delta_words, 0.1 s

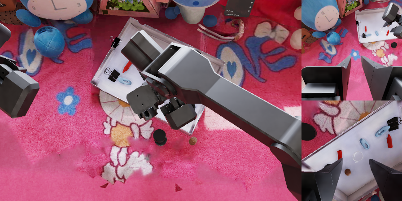R 23 642 188, -9 98 18, -50 -20 84, 55. L -238 455 174, 25 90 35, 81 1 -59, 21. Camera 698, 0 97 24, 100 0 0

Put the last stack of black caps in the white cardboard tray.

R right 1 up 19 near 25 tipnear 5 ccw 8 tipright 3 close 2 L right 0 open 1
